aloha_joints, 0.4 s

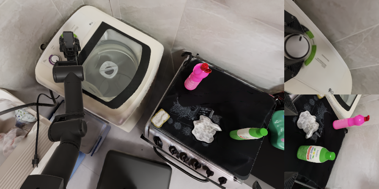R joints 32 -24 -80 -153 -19 73 79, 268 -445 246, 77 29 -57, 36 -93 1, 108. L joints -46 12 21 -51 -20 32 5, 683 595 42, 69 57 -44, 49 -82 -29, 58. Camera 246 20 899, 27 8 -96, 28 -96 0
[-0.798, 0.218, 0.374, -0.883, -0.344, 0.565, 0.088, 0.54, 0.551, -0.412, -1.393, -2.669, -0.326, 1.282, 1.372, 1.00]

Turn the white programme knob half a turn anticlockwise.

[-0.884, 0.192, 0.375, -0.697, -0.187, 0.421, 0.399, 0.52, 0.551, -0.412, -1.393, -2.669, -0.326, 1.282, 1.372, 1.00]
